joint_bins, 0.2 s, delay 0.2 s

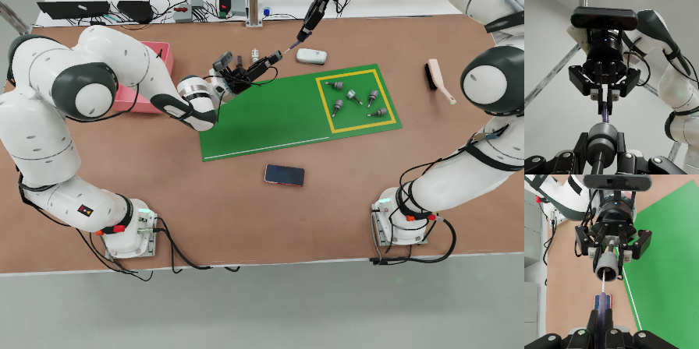R joints 19 13 6 -88 37 87 -53, 447 -125 426, -43 48 -77, 84 -10 -53, 10. L joints -31 28 -10 -125 -142 81 127, 424 -46 365, 13 -83 54, -83 21 52, 30. Camera -174 26 1018, 31 -2 -95, -4 -100 1

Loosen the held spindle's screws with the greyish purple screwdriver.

129 123 130 123 124 134 118 1 129 128 127 128 129 129 104 0
